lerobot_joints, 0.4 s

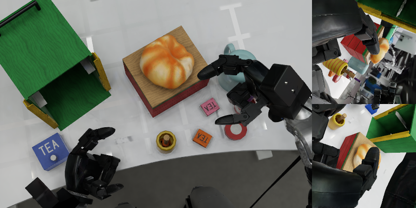R joints -16 -38 -5 -26 31 59 16, 285 -88 238, -11 98 -16, 99 10 -12, 77, tips -13 43 131, -12 131 129, -47 46 60. L joints 5 6 12 22 -31 -4 -50, 229 109 137, -1 -85 52, -100 3 2, 94, tips -7 -29 127, -8 -141 134, -43 -44 60. Camera 124 45 951, 23 -5 -97, -20 -98 0
{"right_j1.pos": -16.1, "right_j2.pos": -37.8, "right_j3.pos": -4.5, "right_j4.pos": -26.4, "right_j5.pos": 31.1, "right_j6.pos": 58.9, "right_j7.pos": 15.8, "right_grip.pos": 78, "right_thumb_x.pos": -12.6, "right_thumb_y.pos": 42.9, "right_thumb_z.pos": 130.8, "right_index_x.pos": -12.0, "right_index_y.pos": 131.3, "right_index_z.pos": 128.9, "right_middle_x.pos": -46.5, "right_middle_y.pos": 45.6, "right_middle_z.pos": 60.4, "left_j1.pos": 5.4, "left_j2.pos": 5.7, "left_j3.pos": 12.2, "left_j4.pos": 22.3, "left_j5.pos": -30.7, "left_j6.pos": -4.2, "left_j7.pos": -49.7, "left_grip.pos": 100, "left_thumb_x.pos": -7.0, "left_thumb_y.pos": -28.9, "left_thumb_z.pos": 127.1, "left_index_x.pos": -8.0, "left_index_y.pos": -140.8, "left_index_z.pos": 134.4, "left_middle_x.pos": -43.1, "left_middle_y.pos": -43.6, "left_middle_z.pos": 59.6}

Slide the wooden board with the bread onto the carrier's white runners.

{"right_j1.pos": -47.6, "right_j2.pos": -56.7, "right_j3.pos": 24.1, "right_j4.pos": -12.5, "right_j5.pos": 20.0, "right_j6.pos": 59.4, "right_j7.pos": 29.2, "right_grip.pos": 64, "right_thumb_x.pos": -11.9, "right_thumb_y.pos": 47.6, "right_thumb_z.pos": 131.1, "right_index_x.pos": -11.0, "right_index_y.pos": 126.8, "right_index_z.pos": 129.4, "right_middle_x.pos": -46.5, "right_middle_y.pos": 45.6, "right_middle_z.pos": 60.4, "left_j1.pos": 5.8, "left_j2.pos": 5.6, "left_j3.pos": 7.8, "left_j4.pos": 7.3, "left_j5.pos": -32.6, "left_j6.pos": 19.8, "left_j7.pos": -36.0, "left_grip.pos": 89, "left_thumb_x.pos": -6.7, "left_thumb_y.pos": -29.9, "left_thumb_z.pos": 127.3, "left_index_x.pos": -8.0, "left_index_y.pos": -140.8, "left_index_z.pos": 134.4, "left_middle_x.pos": -43.1, "left_middle_y.pos": -43.6, "left_middle_z.pos": 59.6}
